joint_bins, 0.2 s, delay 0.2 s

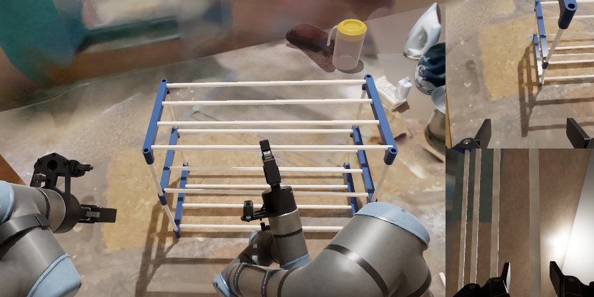R joints -43 -131 -103 100 69 -121, 584 -7 412, 71 25 66, -68 -2 73, 51. L joints -46 -53 -110 -85 70 43, 375 359 422, 49 0 -87, -3 -100 -2, 88. Camera 7 -4 1057, 65 11 -75, 7 -99 -8

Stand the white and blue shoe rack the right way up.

130 127 123 134 127 126 147 128 128 128 128 128 128 255
